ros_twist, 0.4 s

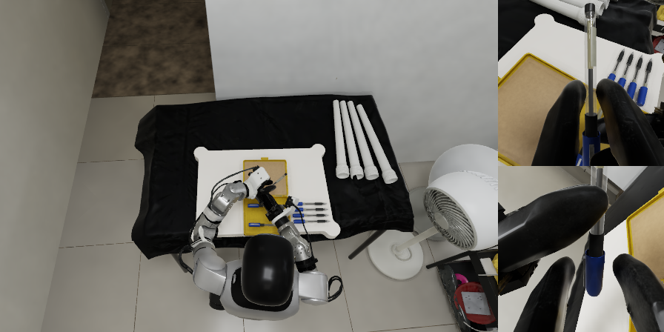R 308 6 169, 81 59 -1, 33 -46 -83, 28. L 336 -16 199, 46 -74 -48, -83 -55 6, 7. Camera -119 39 1155, 48 3 -88, 10 -100 2

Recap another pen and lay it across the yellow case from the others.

right_twist: {linear: {x: 0.005, y: 0.004, z: 0.001}, angular: {x: 0.00, y: 0.00, z: -0.01}}
right_gripper: {position: 0.000}
left_twist: {linear: {x: 0.000, y: 0.000, z: 0.000}, angular: {x: 0.00, y: 0.00, z: 0.00}}
left_gripper: {position: 0.000}
